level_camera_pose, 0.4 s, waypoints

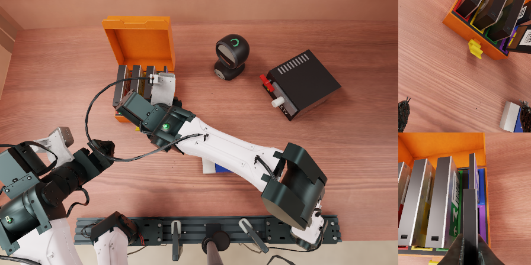R -119 616 303, -12 66 74, 98 20 -1, 9. L -260 575 132, 16 77 62, 81 -46 36, 91. Camera 787, -2 95 31, 100 2 0
R470654326488566574598520499009 L435644283516577562581454536091

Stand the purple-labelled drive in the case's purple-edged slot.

R472656327490565575598517497000
